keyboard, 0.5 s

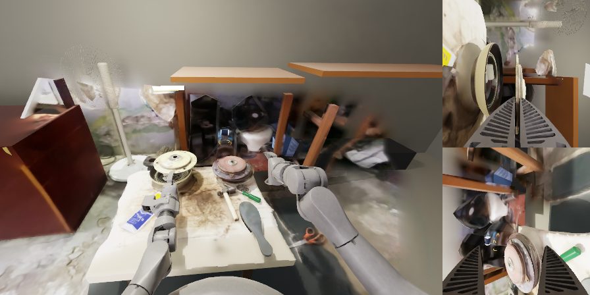R 213 478 656, -6 51 86, 4 86 -50, 119. L -222 533 671, -13 -1 99, 0 -100 -1, 5. Base. Camera 665, 1 50 87, 100 -1 0

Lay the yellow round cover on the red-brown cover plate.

L> d61 r8 w8 e6 x5
